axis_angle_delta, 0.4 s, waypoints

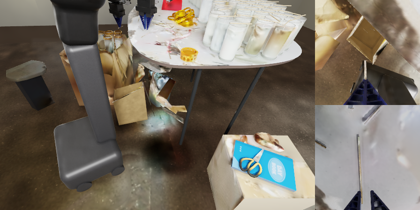R 315 38 45, 5 3 -100, 54 -84 0, 14. L 242 296 -19, 15 6 -99, 39 -92 0, 1. Camera -124 -853 387, 38 62 -69, 87 -48 5

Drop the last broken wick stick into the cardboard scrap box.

right position: 0.1 0.6 -0.3; rotation: -0.09 -0.06 -0.99 0.8; gripper: 1.5
left position: 0.0 0.0 -0.1; rotation: -0.46 0.46 -0.76 0.1; gripper: 0.0
